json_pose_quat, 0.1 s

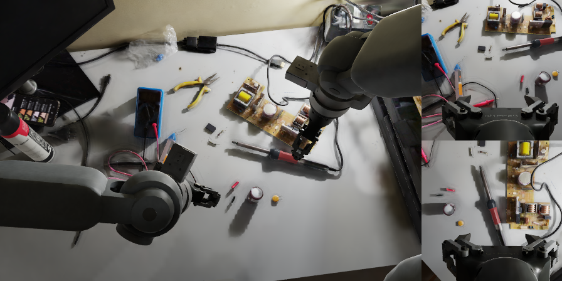R 375 -249 129, -6 3 -100, 76 -64 -6, 101. L 318 6 121, 33 -23 -92, -57 -82 -1, 101. Camera 88 -4 999, 34 -4 -94, -12 -99 0
{"right": {"position": [0.375, -0.249, 0.129], "rotation": [0.025, -0.906, -0.423, 0.021], "gripper": 0.101}, "left": {"position": [0.318, 0.006, 0.121], "rotation": [0.059, 0.933, -0.295, 0.197], "gripper": 0.101}}

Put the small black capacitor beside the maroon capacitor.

{"right": {"gripper": 0.102}, "left": {"position": [0.319, 0.011, 0.125], "rotation": [0.061, 0.933, -0.296, 0.197], "gripper": 0.102}}
